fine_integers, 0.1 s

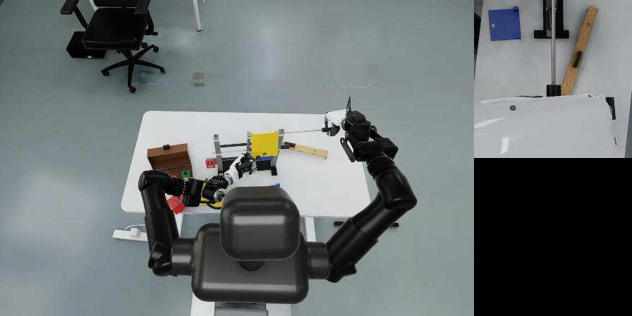R 522 -322 298, 0 33 -94, 99 11 4, 18, tips -54 119 196, -56 174 188, -64 128 153, -84 130 144, -104 131 134. L 432 -45 231, 43 -77 48, 81 8 -59, 20, tips 38 129 191, 45 179 195, 56 130 159, 76 134 150, 96 137 141. Camera -93 30 1190, 47 2 -88, 3 -100 -1
52194,-32235,29844,-19251,-21679,-3674,1756,-5400,11855,19587,-5591,17379,18761,-6350,12826,15258,-8402,13050,14429,-10352,13090,13390,43226,-4450,23124,2009,12004,-16018,1998,3821,12917,19087,4457,17932,19540,5565,13041,15902,7567,13434,15005,9560,13747,14099

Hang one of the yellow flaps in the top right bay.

52198,-32239,29846,-19254,-21674,-3663,0,-5380,11795,19600,-5594,17342,18765,-6350,12826,15257,-8402,13049,14428,-10352,13090,13390,43200,-4446,22993,1986,12001,-16003,2800,3821,12917,19087,4457,17932,19540,5565,13040,15902,7567,13434,15005,9560,13747,14099
